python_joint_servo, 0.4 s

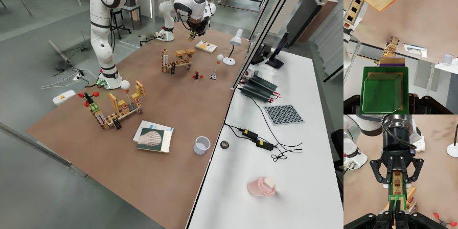R joints 58 17 -36 -88 55 101 -74, 516 -64 416, -19 67 -72, 97 1 -24, 6. L joints -33 16 -3 -107 -86 126 -81, 500 -18 359, -7 -94 -35, 96 3 -27, 32. Camera 865 -1173 860, -23 55 -80, 89 46 6
right.servo_j([1.004, 0.301, -0.630, -1.542, 0.966, 1.769, -1.285])
right.gripper.move(0.006)
left.servo_j([-0.570, 0.283, -0.050, -1.867, -1.504, 2.199, -1.407])
left.gripper.move(0.032)

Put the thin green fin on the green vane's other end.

right.servo_j([0.988, 0.346, -0.627, -1.456, 0.923, 1.701, -1.224])
right.gripper.move(0.000)
left.servo_j([-0.571, 0.276, -0.050, -1.876, -1.506, 2.204, -1.406])
left.gripper.move(0.000)
